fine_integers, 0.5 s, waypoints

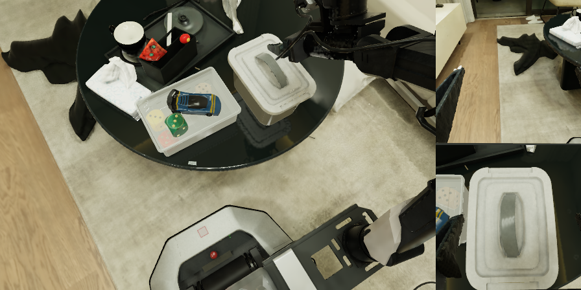R 464 -379 278, 77 0 -64, 1 -100 1, 97. L 123 328 265, 100 1 -2, 1 -100 -3, 101. Camera 162 -23 742, 32 -18 -93, -49 -87 0
46397,-37891,27754,28438,165,13329,9701,12256,32830,26496,-22199,187,-21851,10100

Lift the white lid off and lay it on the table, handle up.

48663,-37069,21030,28482,-212,13056,6734,12256,32830,26496,-22199,187,-21851,10100
